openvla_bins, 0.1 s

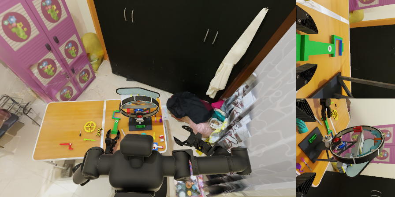R 219 252 1252, -74 -40 54, 64 -65 41, 105. L -321 308 1543, 7 -66 75, 100 8 -3, 67. Camera 1521, 2 -52 -85

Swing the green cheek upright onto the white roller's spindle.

128 128 128 128 128 128 254 128 125 132 128 128 128 160
